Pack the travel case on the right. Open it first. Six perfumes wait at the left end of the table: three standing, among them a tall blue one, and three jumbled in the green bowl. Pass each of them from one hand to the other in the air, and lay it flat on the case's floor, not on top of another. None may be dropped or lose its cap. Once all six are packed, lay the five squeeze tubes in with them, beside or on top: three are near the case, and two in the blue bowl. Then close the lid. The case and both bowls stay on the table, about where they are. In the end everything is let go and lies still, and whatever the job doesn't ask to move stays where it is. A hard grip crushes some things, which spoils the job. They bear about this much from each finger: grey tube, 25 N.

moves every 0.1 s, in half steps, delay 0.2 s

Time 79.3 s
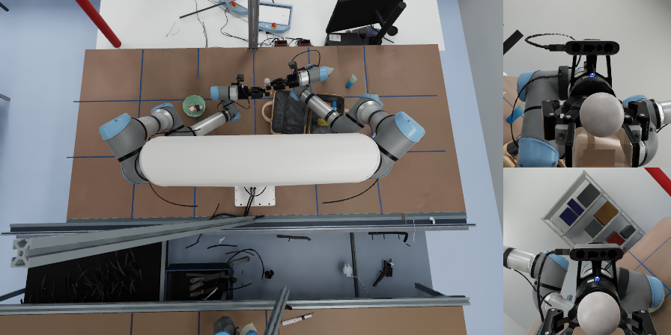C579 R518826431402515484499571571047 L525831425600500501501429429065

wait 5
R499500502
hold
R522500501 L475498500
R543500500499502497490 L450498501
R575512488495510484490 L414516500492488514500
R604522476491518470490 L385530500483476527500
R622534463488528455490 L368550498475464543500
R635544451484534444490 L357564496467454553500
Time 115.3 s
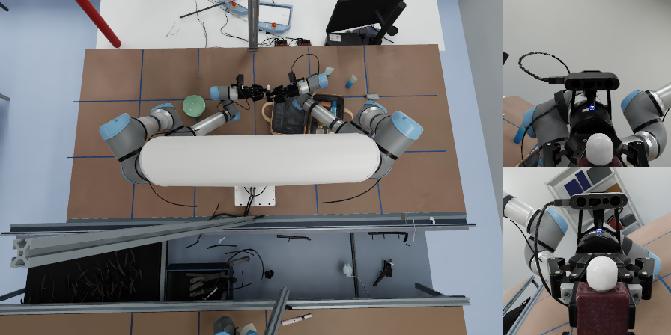C579 R521839421405526482497550586053 L525831425600500502501450413039

R502500501500500500460
R500498500500500500461 L498502504
R502498501500500500461 L498502504
R502498501500500500461 L498502504
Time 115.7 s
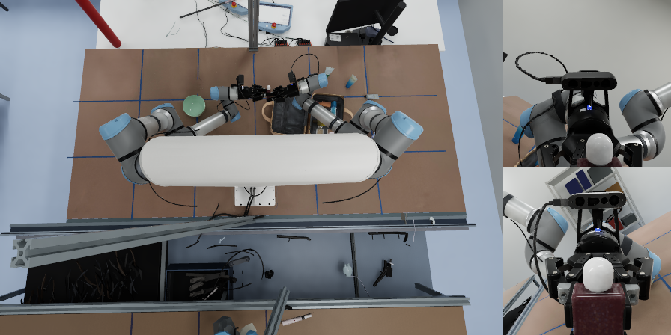C579 R521839421405526482497551586039 L525831425600500501501450413039

L498502504
L498502504
L498502504
L498502504
L498502504
L498502504
L498502504
L498502504
L498502504
L498502504
L498502504
L498502504
L498502504499500502518
L498502504499500502518
L498502504499500502518
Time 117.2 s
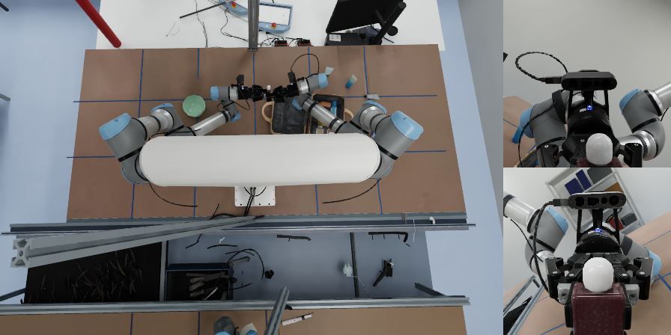C579 R521839421405526482497551586039 L525831425600500501501450413039

L498502504499500502518
L498502504500500500517
L498500504
L498500504
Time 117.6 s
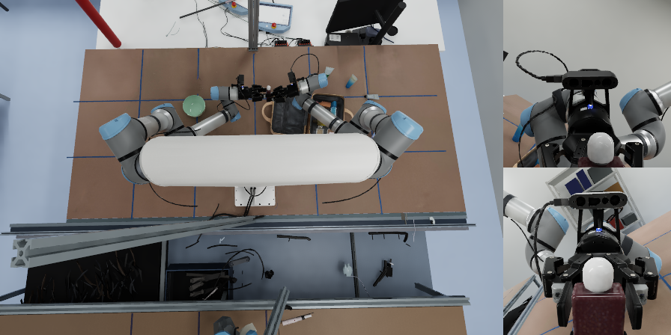C579 R521839421405526482497551586039 L525831425600501501501450414057

L498498504
L501496503
hold
hold
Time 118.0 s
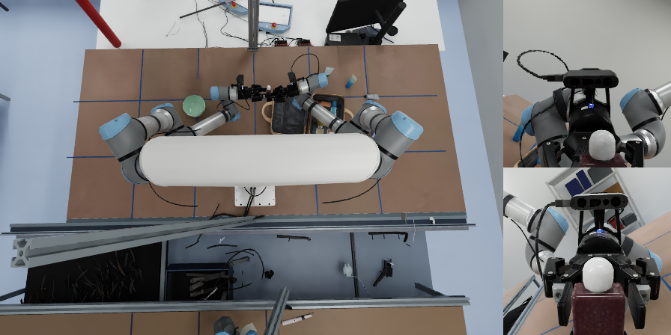C579 R521839421405526482497551586039 L524831425600500501501450413057

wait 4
R525502500 L485502499
R548502499502500496490 L470502497
R589516500506496476490 L440502498
R623530500512494456490 L415504498
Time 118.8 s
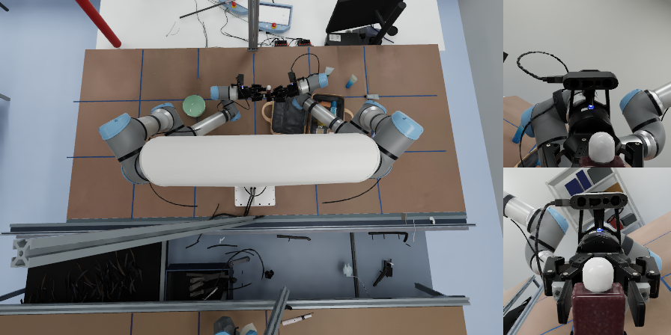C579 R522839421405526482497550586039 L524831425600500501501450413057

R638540501515492442490 L388502497
R645546500517490434490 L370502497
R637544498517490434490 L357502496
R626540497515490438490 L350502497
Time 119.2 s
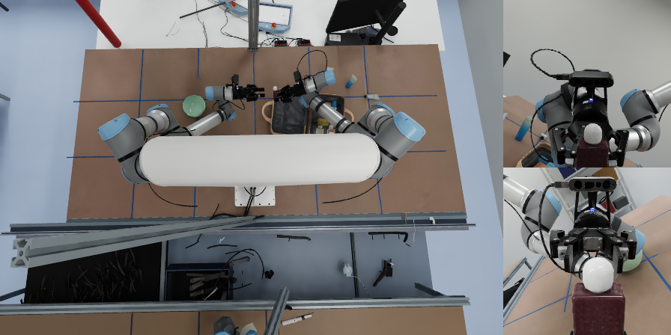C579 R534842421410541482503547588039 L516831425600500501501450413057

R616536496512492443490 L345502497
R605532495511492449490 L344502496
R599530496510492451490 L344500496
R595530496511492454490 L344500496
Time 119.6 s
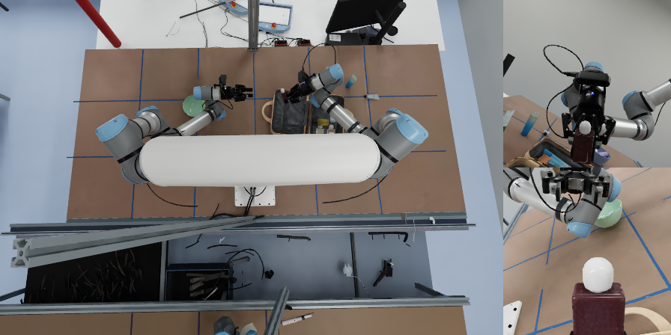C579 R551848422427566483512537592039 L496831425600500501501450413057

R597532497512492452490 L344500496
R599532496510492451490 L344502496
R613536497514492444490 L342502495
R624540496514490440490 L342502495
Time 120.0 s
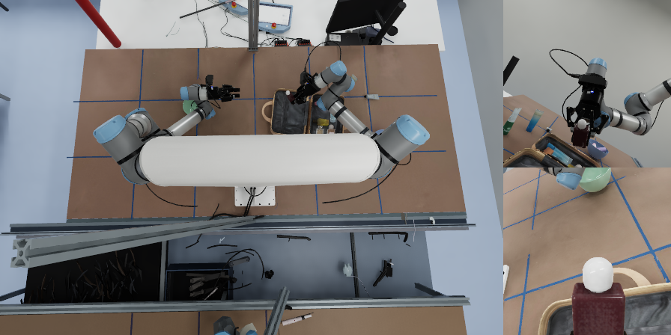C579 R562852422442580485516530594039 L477831425600500501501450413057

R645546496518490428490 L342502495
R661550495520488420490 L342502495
R675554495521486414490 L344502496
R680556494521486409490 L344502496
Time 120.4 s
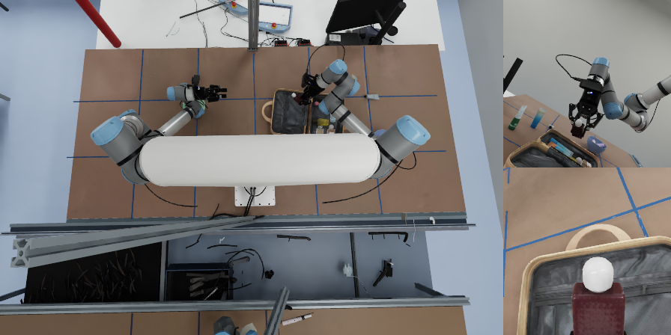C579 R577857423465593490520518596039 L459830424600500501501450413057

R680554494520486411490 L354502497
R675552495520486411490 L364502496
R649542497517488425490 L388502497
R624534498513490437490 L409504497
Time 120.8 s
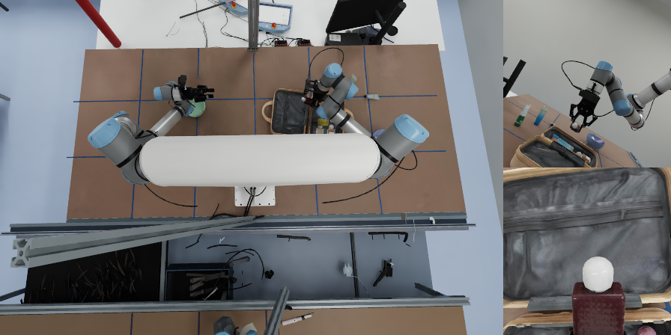C579 R598864423502600498519501598039 L441830424600500501501450413057

R582522498509492457490 L437504498
R551514498505496473490 L460504499
R526508498503498486490 L476504498
R511504497501498494490 L488502498
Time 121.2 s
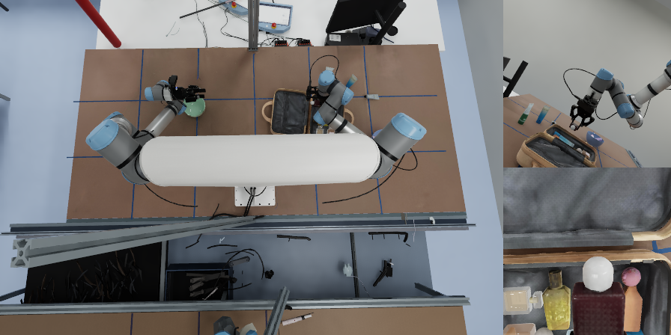C579 R612868423526596504514492599039 L431830424600500501501450413057

R504502497 L492502498
L496502498
hold
hold
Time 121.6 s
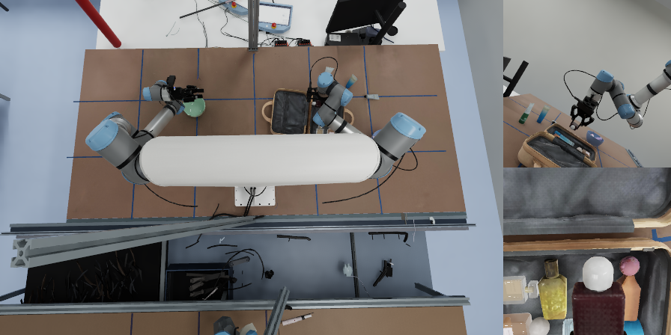C579 R614868422529596505513491599039 L429831424600500501501450413057

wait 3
R512518499
R523536499
R545572497
R565604496
R571620495
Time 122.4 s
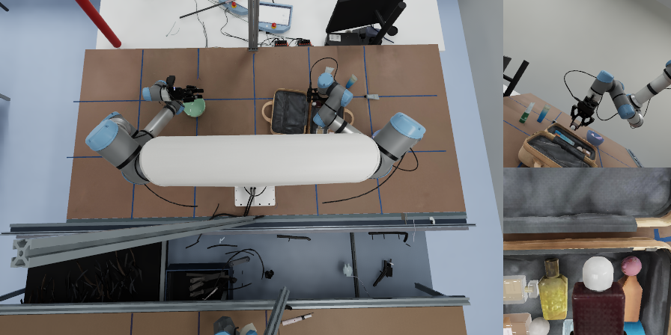C579 R615871422529596505513491599039 L429831424600500501501450413057

R571628495
R556624496501502498490
R540620497
R526602498
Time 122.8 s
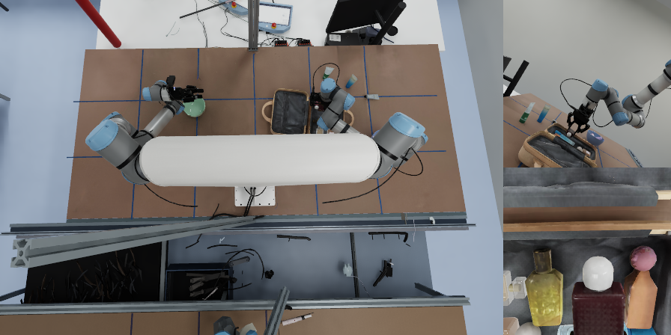C579 R623885421529596505513491599039 L429831424600500501501450413057

R514588499
R507570499
R504558500
R504540502
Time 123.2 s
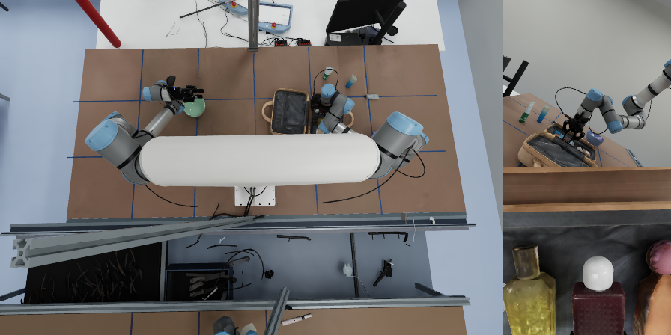C579 R625897421529596505513491599039 L430831424600500501501450413057

R502526501
R501514503
R499508502
hold
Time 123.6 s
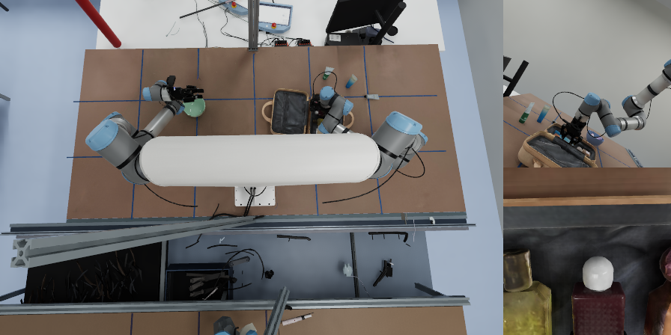C579 R626901421529595505513491599039 L430831424600500501501450413057

hold
hold
hold
hold
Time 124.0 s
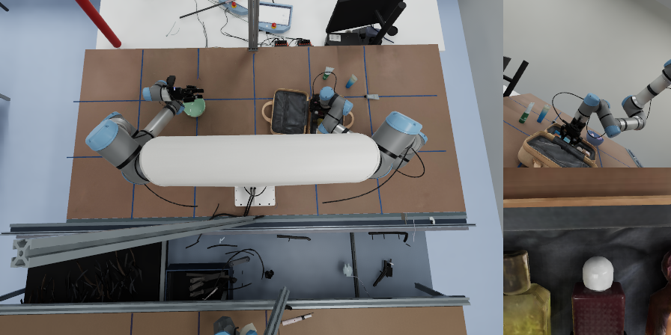C579 R626902421529595505513491599039 L430831424600500501501450413057

hold
R502498501500500500514
R501498498500500500508
R501498498500500500508
R501498498500500500508
R500498500500500500508
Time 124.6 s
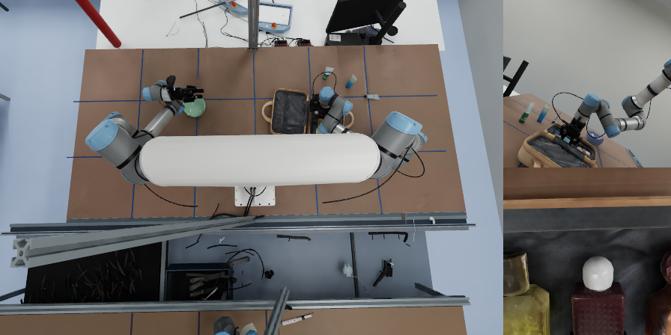C579 R626902421529595505513491599039 L430831424600500501501450413057

hold
hold
hold
hold
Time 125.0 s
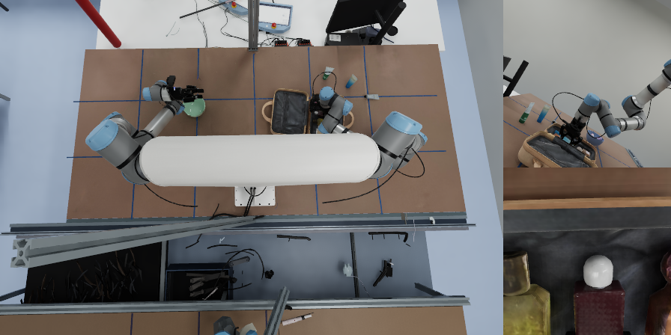C579 R626902421530595505514491599046 L430831424600500501501450413057

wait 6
R501474498
R500448496
R500412500504508505500
R500384504509514509500
R499400520522532518500
R499424536532546529500
R497450548542558536500
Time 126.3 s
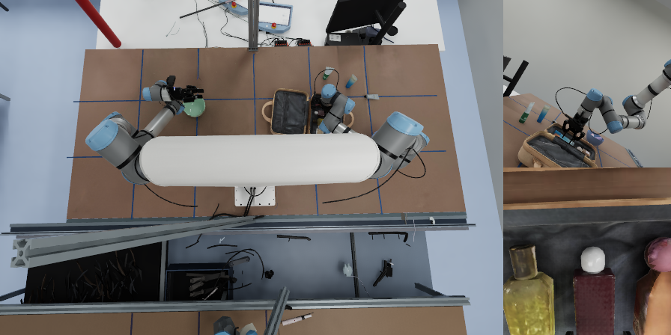C579 R626891422527596506517489598047 L430831424600500501501450413057

R497468557548566541500
R498476560550570542500
R498480563551572545500
R500484564551574545500
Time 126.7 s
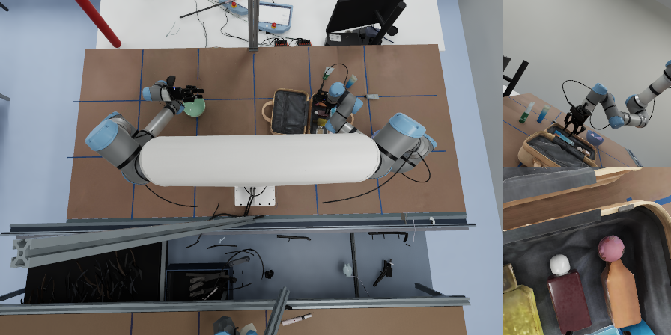C579 R625885427517597516539478589047 L430831424600500501501450413057

R500484564553574546500
R500484564553574546500
R499486561553574546500
R499486561553574546500
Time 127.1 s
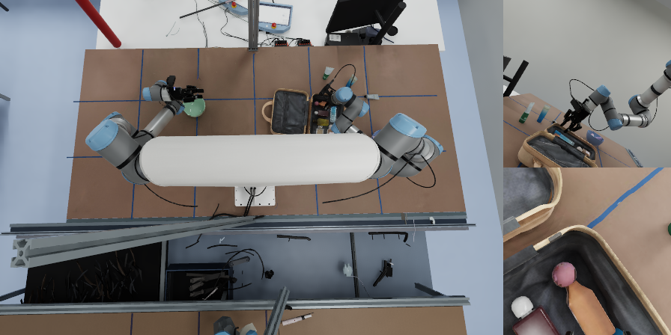C579 R625883436507593536571470564047 L430831424600500501501450413057

R499486561553574546500
R501486562553574546500
R501486562553572546500
R501486562551572545500
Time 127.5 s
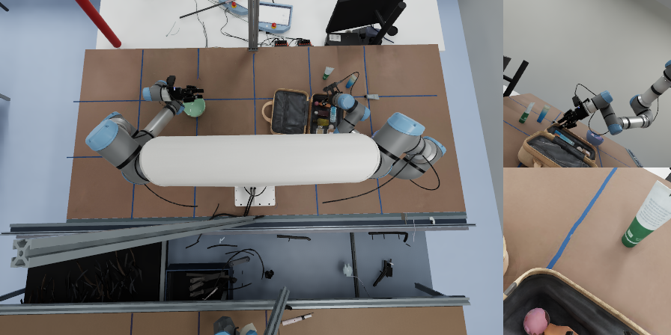C579 R625881442504585552590474536047 L430831424600500501501450413057

R500486559551570545500
R501488550543560539500
R498488542538550531500
R498492529524534522500
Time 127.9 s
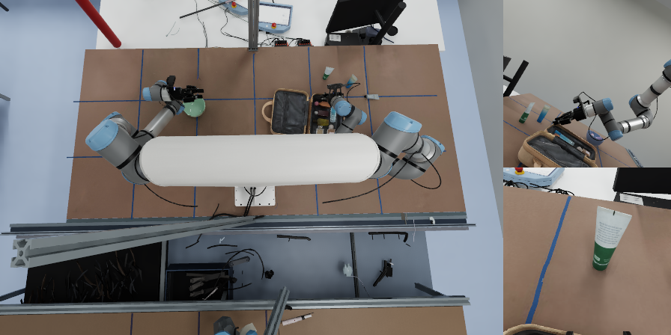C579 R626879451508572569599489499047 L430831424600500501501450413057

R498496517516520513500
R498498508510510507500
R498500504504504505500
hold
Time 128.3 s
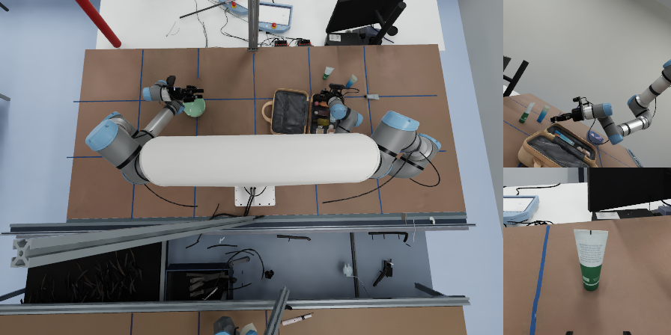C579 R626878454512565575599499485047 L430831424600500501501450413057

hold
hold
hold
hold
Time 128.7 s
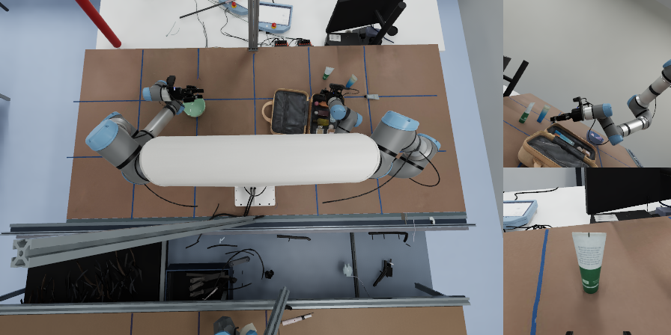C579 R626878454512565575599500484047 L430831424600500501501450413057

hold
hold
R500502521500502500517
R501504541500504500517
R503506583500506500517
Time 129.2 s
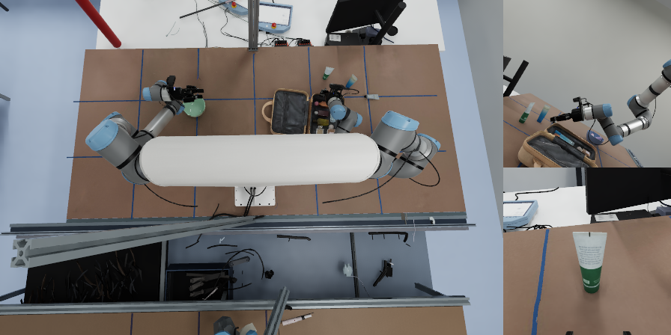C579 R626879454512565575599501484047 L430831424600500501501450413057

R506508616501508498517
R507512640501510498508
R509516650500510500500
R509522632500508500500
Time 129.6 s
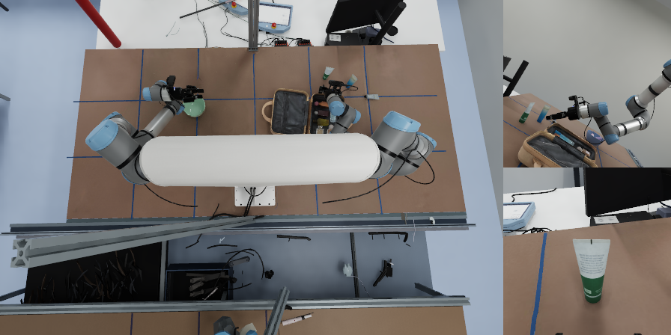C579 R626880464514565575598501482064 L430831424600500501501450413057

R512528610
R510522575
R507516547
R505508525
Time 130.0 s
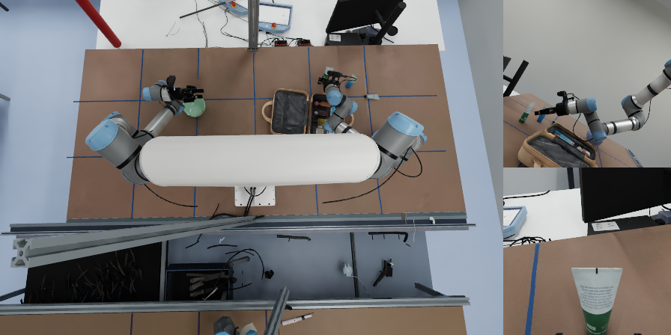C579 R626882478516565575598500479064 L430831424600500501501450413057

R504502514
R503500506
hold
hold
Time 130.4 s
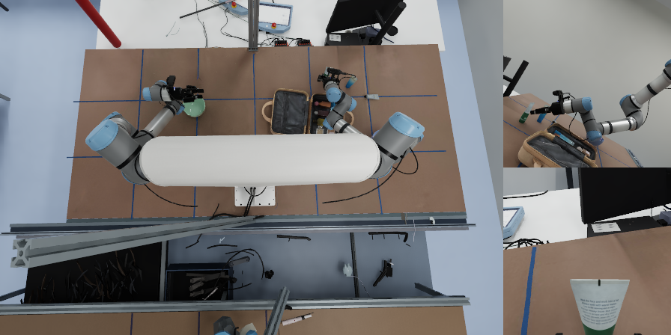C579 R627884483516565575598500478064 L430831424600500501501450413057

R500498496
R498498495
R498498495
hold
hold
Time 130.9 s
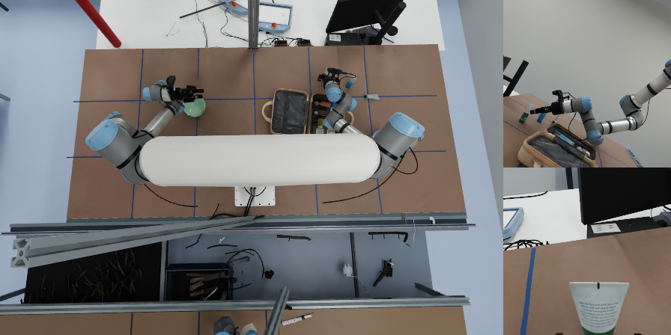C579 R627884483516565575598501478064 L430831424600500501501450413057

hold
hold
hold
hold
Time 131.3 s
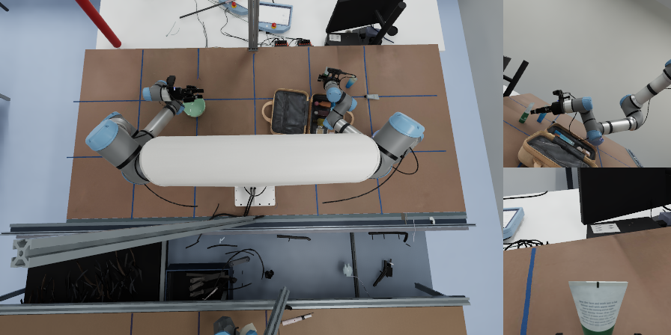C579 R627884482516565575598500478064 L430831424600500501501450413057

hold
R504514518
R507526533
R510536546
R513540552
R513538552
R511536547
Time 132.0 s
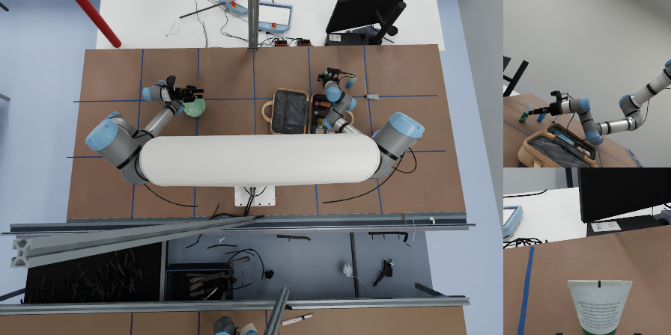C579 R628887486516565574598500478064 L430831424600500501501450413057

R508524536
R506516523
R503506515
R502502508
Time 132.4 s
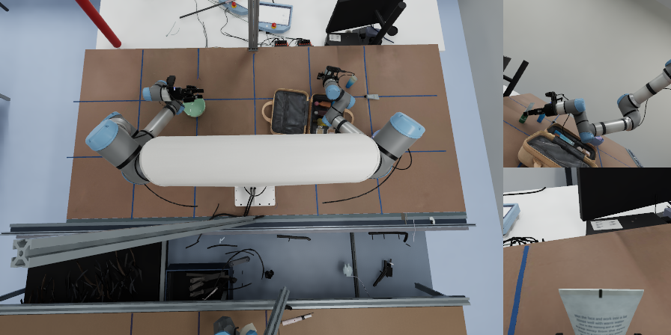C579 R629892491516565574598500478064 L430831424600500501501450413057

R502498505
R503498504
R503498504
hold
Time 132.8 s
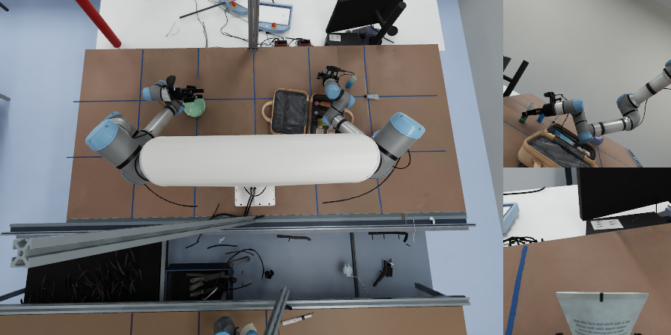C579 R629892492516565574598500478064 L430831424600500501501450413057

hold
hold
hold
R498500499500500500460
R498500499500500500460
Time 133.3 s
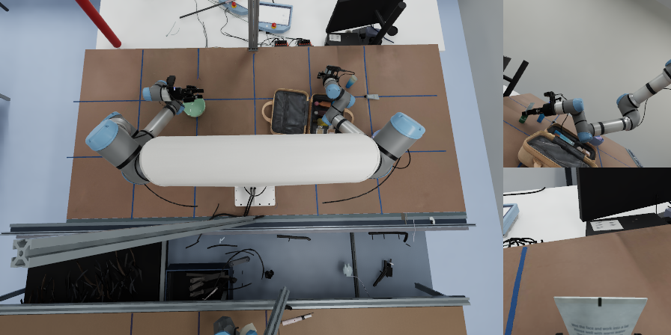C579 R629892492516565575598500478064 L430831424600500501501450413057

R498500499500500500460
hold
R498500499500500500460
R499500497500500500460
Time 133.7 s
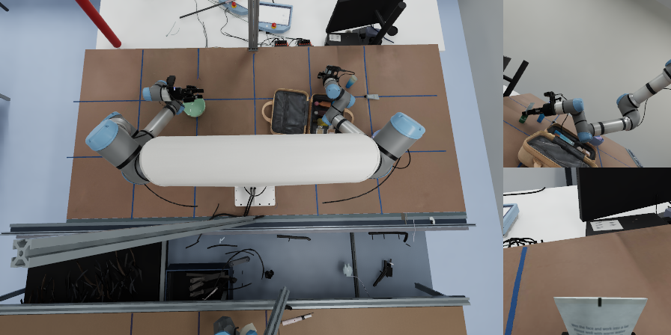C579 R629892492516565575598500478042 L430831424600500501501450413057

R499500497500500500460
R501500498500500500460
hold
hold
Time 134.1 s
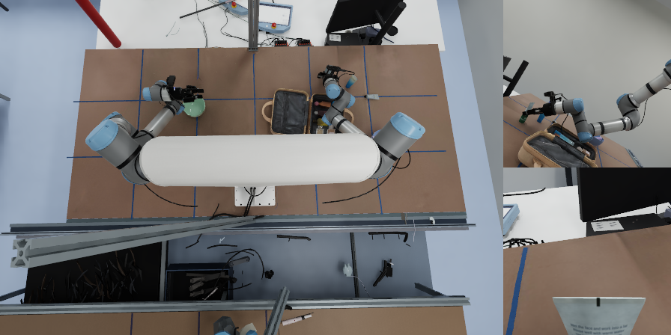C579 R629892492516565575598501478042 L430831424600500501501450413057

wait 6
R500474500
R498448499498498499490
R500430484485486490490
R503418470471474478490
R502430454458462469490
R502444440445452462490
R502456433441446457490
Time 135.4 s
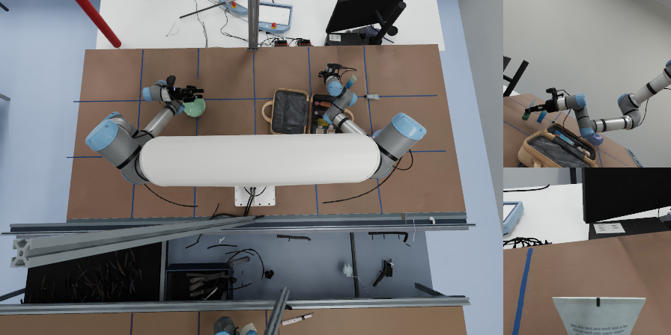C579 R629884490515569571599494485042 L430831424600500501501450413057

R502464428438444455490
R503468427436442455490
R504470425435442456490
R501470426435442456490
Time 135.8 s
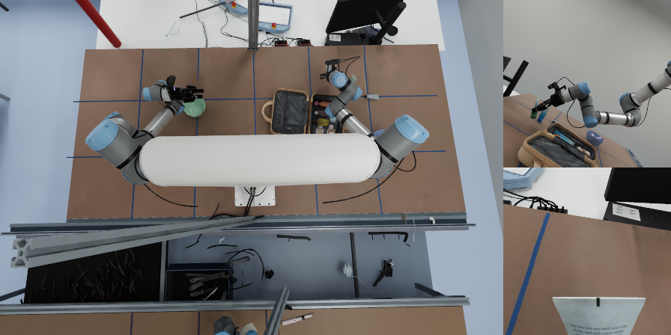C579 R629879482515582555596475511042 L430831424600500501501450413057

R501468426435442456490
R501468426435440456490
R501468426433440455490
R503468427433440455490
